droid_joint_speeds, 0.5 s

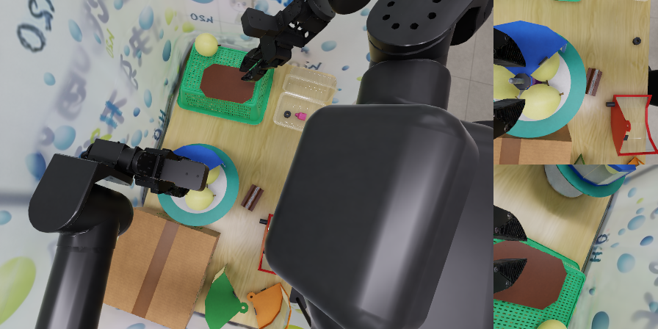R joints -65 -119 107 -143 -67 18 -5, 253 -350 269, 52 25 -82, 43 -90 0, 21. L joints -90 25 -100 -102 4 -12 -81, 321 -8 324, -22 -1 -97, -3 100 0, 39. Camera 156 19 973, 4 -15 -99, -97 -25 0

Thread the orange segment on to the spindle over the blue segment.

[0.00, 0.00, 0.00, 0.00, 0.00, 0.00, 0.00, 0.79, 0.26, 1.00, 0.03, -1.04, 0.08, 0.87, 0.38, 0.62]
